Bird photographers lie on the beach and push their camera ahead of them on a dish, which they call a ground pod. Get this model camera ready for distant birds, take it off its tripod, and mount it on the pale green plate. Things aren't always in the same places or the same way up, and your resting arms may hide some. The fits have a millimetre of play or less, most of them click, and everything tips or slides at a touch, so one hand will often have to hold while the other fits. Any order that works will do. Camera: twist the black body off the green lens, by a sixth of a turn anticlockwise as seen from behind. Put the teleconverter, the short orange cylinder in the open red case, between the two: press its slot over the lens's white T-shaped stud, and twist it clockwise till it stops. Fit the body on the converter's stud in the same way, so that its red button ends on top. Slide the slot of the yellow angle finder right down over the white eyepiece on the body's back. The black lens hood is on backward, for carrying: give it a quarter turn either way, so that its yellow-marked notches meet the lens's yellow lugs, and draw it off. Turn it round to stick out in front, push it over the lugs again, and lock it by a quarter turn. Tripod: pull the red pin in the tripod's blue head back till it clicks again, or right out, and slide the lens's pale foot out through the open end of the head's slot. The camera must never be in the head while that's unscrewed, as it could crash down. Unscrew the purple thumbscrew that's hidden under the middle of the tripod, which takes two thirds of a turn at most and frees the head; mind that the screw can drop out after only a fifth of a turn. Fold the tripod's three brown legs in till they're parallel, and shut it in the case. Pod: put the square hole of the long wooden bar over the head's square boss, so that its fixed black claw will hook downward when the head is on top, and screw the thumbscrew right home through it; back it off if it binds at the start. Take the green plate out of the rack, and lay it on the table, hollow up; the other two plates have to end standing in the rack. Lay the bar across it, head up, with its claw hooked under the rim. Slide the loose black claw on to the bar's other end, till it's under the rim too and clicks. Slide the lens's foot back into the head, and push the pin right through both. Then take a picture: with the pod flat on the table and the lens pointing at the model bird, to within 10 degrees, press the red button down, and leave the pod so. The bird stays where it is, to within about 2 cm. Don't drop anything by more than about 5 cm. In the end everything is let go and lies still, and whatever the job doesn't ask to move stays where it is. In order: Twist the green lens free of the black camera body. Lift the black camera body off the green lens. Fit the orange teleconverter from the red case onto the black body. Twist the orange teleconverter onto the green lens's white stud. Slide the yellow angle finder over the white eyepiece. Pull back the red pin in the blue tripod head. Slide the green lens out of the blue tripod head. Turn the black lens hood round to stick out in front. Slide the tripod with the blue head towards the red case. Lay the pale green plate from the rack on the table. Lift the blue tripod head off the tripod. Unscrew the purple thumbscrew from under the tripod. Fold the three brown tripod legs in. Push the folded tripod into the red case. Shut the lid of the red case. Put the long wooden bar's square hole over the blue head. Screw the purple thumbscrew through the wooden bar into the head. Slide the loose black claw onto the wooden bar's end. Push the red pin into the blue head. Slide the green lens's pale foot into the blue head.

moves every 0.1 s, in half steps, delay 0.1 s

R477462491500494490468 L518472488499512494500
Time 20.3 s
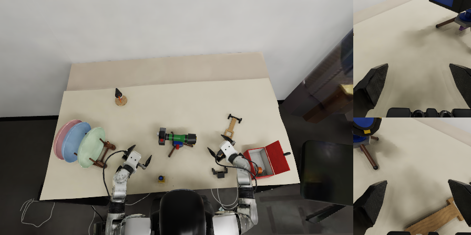C565 R549741332449541576576481562084e570720252 L464744323543541581585513449084e443726240

R454422482498488479468 L536446477496524488500
R436398477498484472480 L549422469497532483500
R428402474495484472500 L549416469496532482500
R416410473494480467500 L552414468497534480500
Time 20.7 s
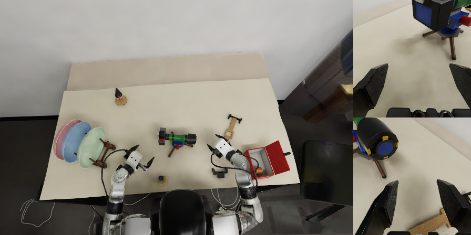C565 R540725330449548572566468568052e573715258 L470734319557539572577506436084e441724241

R409418472492478460500 L550416467496534482500
R400448475489476450500 L532446476496522488500
R397476479485478445500 L514474488499510494500
R399524490484478442500 L501494496
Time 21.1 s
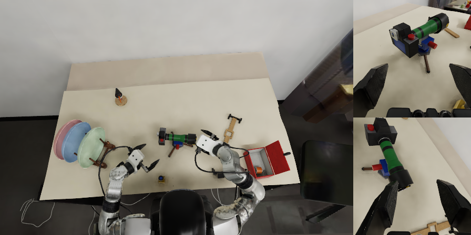C565 R520708328452560564543452577052e569702276 L477724315570535562567499426084e438722245

R401554501484478442500 L498496499
R414586515485482445500 L498496499
R420592529493484448500 L499494502
R455566525499492467500 L500496500
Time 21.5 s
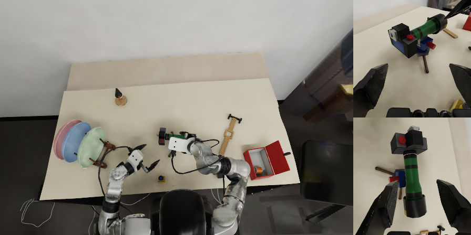C565 R502719327464578551513450586052e556692290 L477723315570535562567499426084e438722244

R486530520502498484500
R506500516505504496500
R502490514506504499500
R501488513506504502500
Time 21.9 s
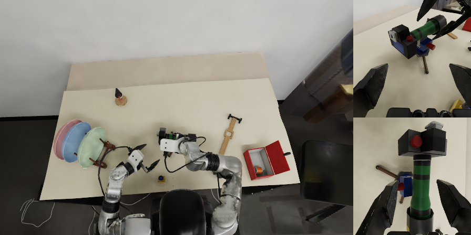C565 R500724328469581550508450586052e551692292 L477723315570535562567499425084e438722244

R501488513506504502500
R500490510
R500492507
R499494504
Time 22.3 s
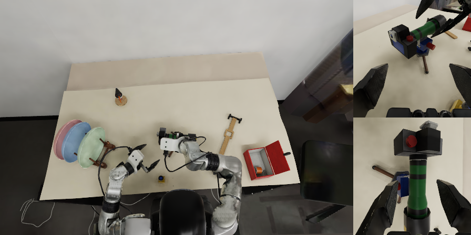C565 R500723330469580552509448585052e551691292 L477723315570535562567499425084e438722244

hold
hold
hold
R490520510
R481540523502502497500
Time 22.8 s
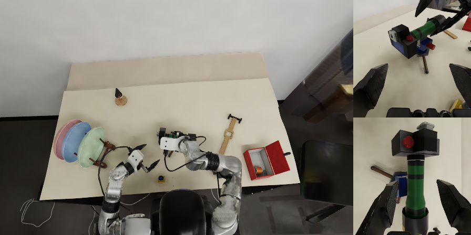C565 R500723331469579553510448585052e550692292 L477723315570535562567499425084e438722244

R478550528
R485550528
R494530518
R497516508
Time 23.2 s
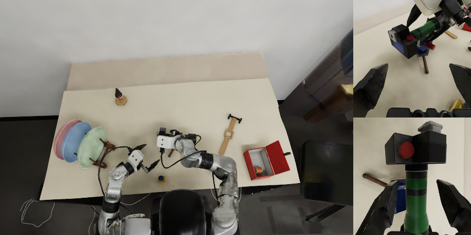C565 R497730335471579554510447584052e546695292 L477723315570535562567499425084e438722244

R500506500498500499460
R500506497498500499460
R500506497498500499462
R500504497500498500471
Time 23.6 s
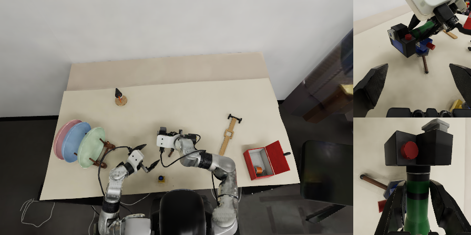C565 R497730336471579554510447584030e546695292 L477723315570535562567499425084e438722244

R500504497500498500471
R500504497498498499471
R500488497
R500472497498496499490
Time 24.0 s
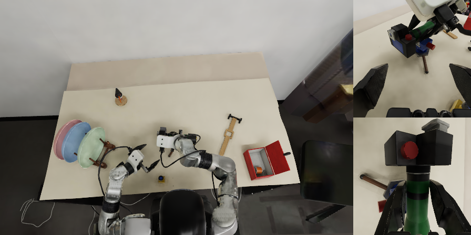C565 R497730335471579554509447584030e547695292 L477723315570535562567499425084e438722244

R496470495499484502490
R494472498503474502490
R488480496503462502490
R481484492502456504490
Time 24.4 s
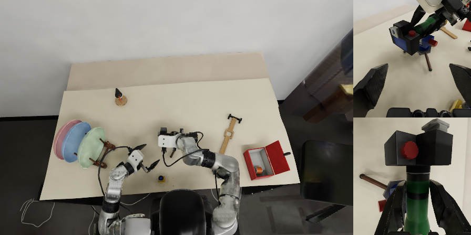C565 R497728334466581548499449586030e550692292 L477723315570535562567499425084e438722244

R479482492502454504490
R482482494505454503490
R483484496505454503490
R485482497505454503490
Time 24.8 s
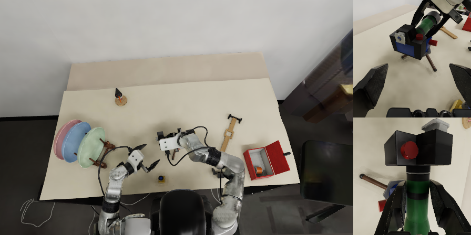C565 R495728332454581536477450583030e553691291 L477723315570535562567499425084e438722244

R486484495503454502490
R488484496503456502490
R488482496504456505490
R488480496504456505490
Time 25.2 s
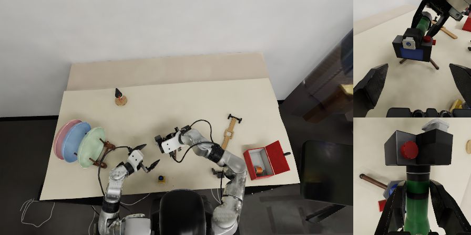C565 R493729330446581522456451575030e554690291 L477723315570535562567499425084e438722244

R485484494504462505490
R487488498504470505490
R492488501504484505490
R492486504504492505490
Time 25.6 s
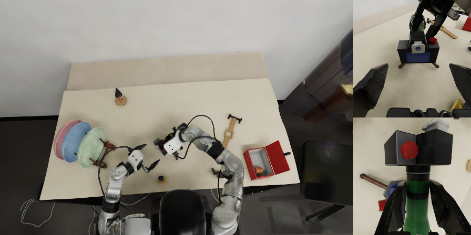C565 R492730329442581511443451566030e552691292 L477723315570535562567499425084e438722244

R493490503
R495496504
R493494503
R492498504
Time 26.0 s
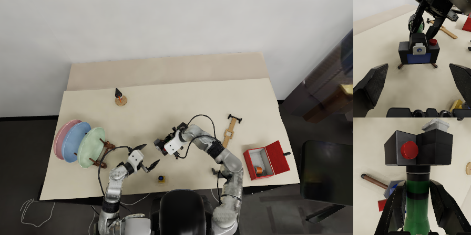C565 R492730329442581511442449564030e551691292 L477723315570535562567499425084e438722244

R493504503
R496504502
hold
hold
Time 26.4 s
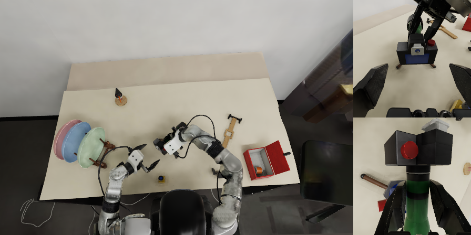C565 R491730330441580512443448563030e551692292 L477723315570535562567499425084e438722245

hold
hold
L514508515
L531518529500498497500
L538526539500494497500
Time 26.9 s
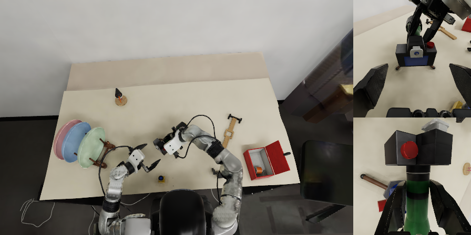C565 R491730330441580512443447563030e551692292 L479723317571533562566499425084e439723246

L537532534497494498500
L527524524
L522522521
L521516519
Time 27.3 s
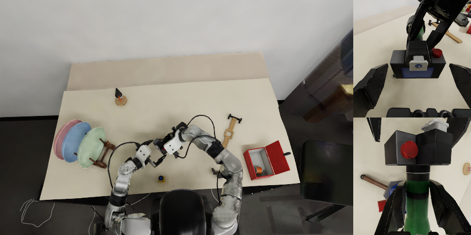C565 R491730330440579512443447563030e551692292 L484727321570533563568498427084e443725251

L519514518
L515512510
L508508506
L506504502
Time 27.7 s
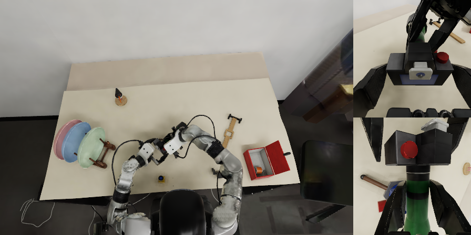C565 R491730330440579512443447564030e551692292 L486728323570534563568497427084e444725253

L503502502500500500460
L503500502501500498460
L506500499501502498460
L506500499501502498460
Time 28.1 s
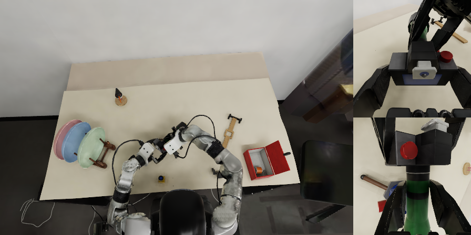C565 R491730330440579512444447564030e551692292 L486728324568534565569498428072e444726253

L506500499500500500460
L504500498488500489490
L504500498476502478490
L504500498467502467490
